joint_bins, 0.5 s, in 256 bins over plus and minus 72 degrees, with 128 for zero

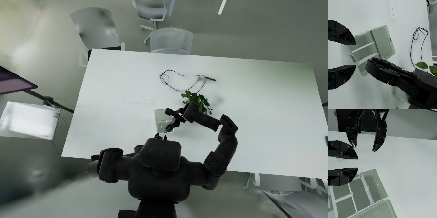R joints -58 -37 86 -98 -48 53 44, 276 -25 146, -41 49 -77, 86 -8 -51, 20. L joints 5 39 -69 -127 43 19 64, 220 17 145, 69 -19 -70, -26 -97 0, 47. Camera 67 -8 1360, 31 2 -95, 7 -100 0

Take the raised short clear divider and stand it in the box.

132 131 119 136 108 142 129 49 128 128 128 128 128 128 128 89
